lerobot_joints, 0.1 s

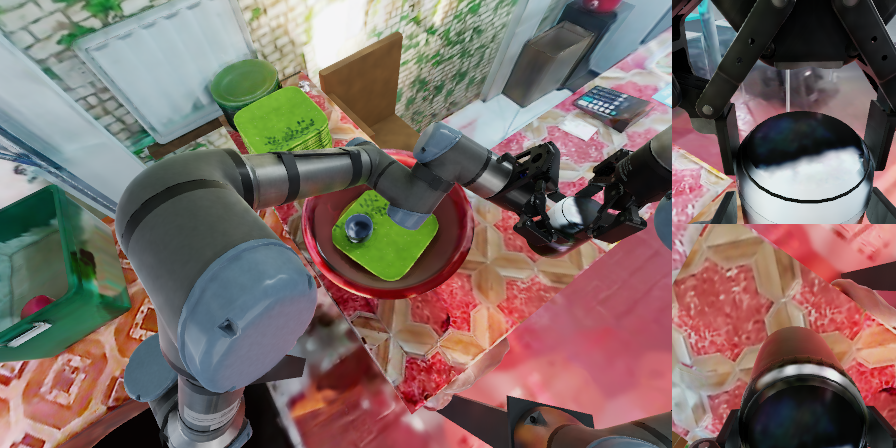R joints -66 -73 -113 -81 94 124, 391 -335 477, 2 9 -100, -99 17 0, 82. L joints -126 -124 -92 -11 35 41, 394 -328 448, -16 -89 -42, -98 17 0, 87. Camera 72 3 962, 43 18 -88, 20 -97 -10
{"right_j1.pos": -65.6, "right_j2.pos": -72.8, "right_j3.pos": -113.3, "right_j4.pos": -80.8, "right_j5.pos": 94.1, "right_j6.pos": 124.0, "right_grip.pos": 94, "left_j1.pos": -125.5, "left_j2.pos": -124.5, "left_j3.pos": -91.9, "left_j4.pos": -11.2, "left_j5.pos": 35.1, "left_j6.pos": 41.3, "left_grip.pos": 99}

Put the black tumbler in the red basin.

{"right_j1.pos": -65.6, "right_j2.pos": -72.8, "right_j3.pos": -113.3, "right_j4.pos": -80.8, "right_j5.pos": 94.1, "right_j6.pos": 124.0, "right_grip.pos": 48, "left_j1.pos": -126.5, "left_j2.pos": -125.9, "left_j3.pos": -90.5, "left_j4.pos": -10.1, "left_j5.pos": 35.7, "left_j6.pos": 40.1, "left_grip.pos": 100}
